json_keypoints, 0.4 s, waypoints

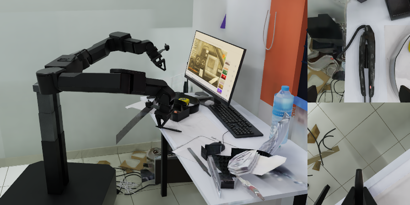R 520 -116 18, -21 6 -98, 33 94 -1, 8. L 484 380 202, 50 23 -84, 36 -93 -4, 84. Camera 660 -1700 725, -10 93 -34, 99 11 0
{"right": {"points": [545.3, -123.8, 135.5, 515.6, -129.1, 18.5, 524.8, -103.1, 18.3]}, "left": {"points": [424.7, 352.8, 302.3, 502.9, 331.5, 199.6, 465.8, 428.9, 204.2]}}

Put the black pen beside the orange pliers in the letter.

{"right": {"points": [531.5, -67.7, 205.9, 511.6, -61.1, 87.4, 519.6, -42.8, 88.7]}, "left": {"points": [424.6, 352.8, 302.3, 503.0, 331.3, 199.7, 465.8, 429.1, 204.2]}}
